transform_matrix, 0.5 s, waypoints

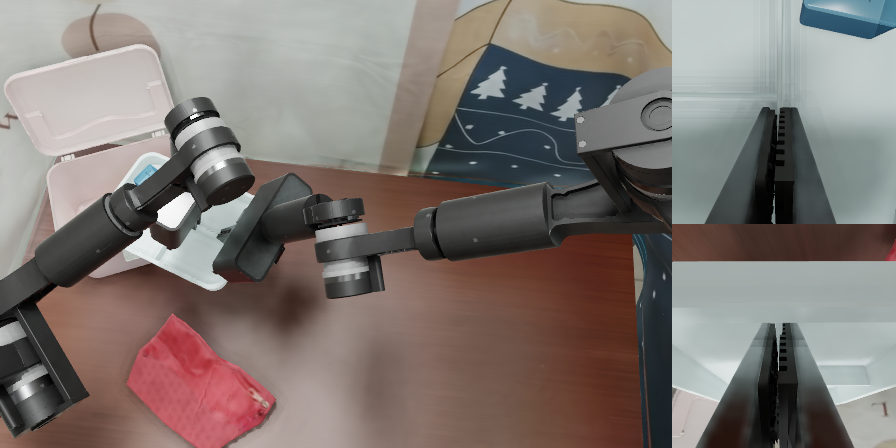R 483 156 166, 21 57 -79, -94 34 -1, 2. L 504 214 168, 7 20 -98, 94 -34 0, 2. Camera 70 -43 1045, 46 5 -89, 11 -99 0
right matrix: -0.266 -0.940 0.213 0.483 -0.746 0.341 0.572 0.156 -0.610 -0.007 -0.792 0.166; gripper: 0.002
left matrix: 0.331 0.941 0.070 0.504 0.919 -0.338 0.204 0.214 0.215 -0.004 -0.977 0.168; gripper: 0.002

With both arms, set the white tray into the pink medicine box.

right matrix: -0.230 -0.954 0.192 0.493 -0.755 0.300 0.583 0.209 -0.614 -0.011 -0.789 0.167; gripper: 0.000
left matrix: 0.278 0.959 0.058 0.513 0.935 -0.284 0.213 0.267 0.221 -0.005 -0.975 0.169; gripper: 0.000
